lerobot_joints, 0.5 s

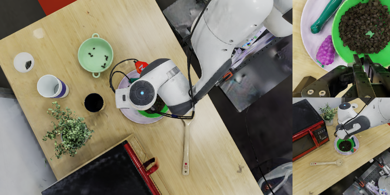R joints -2 9 3 -136 -2 147 -11, 508 -1 119, 1 -2 -100, -19 98 -2, 12. Camera 534 69 1169, -4 -6 -100, -80 60 0
{"j1.pos": -2.4, "j2.pos": 8.7, "j3.pos": 2.7, "j4.pos": -136.5, "j5.pos": -1.7, "j6.pos": 147.1, "j7.pos": -10.9, "grip.pos": 14}

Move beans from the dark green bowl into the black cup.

{"j1.pos": -2.7, "j2.pos": 8.6, "j3.pos": 2.9, "j4.pos": -135.9, "j5.pos": 0.1, "j6.pos": 146.4, "j7.pos": -13.1, "grip.pos": 0}
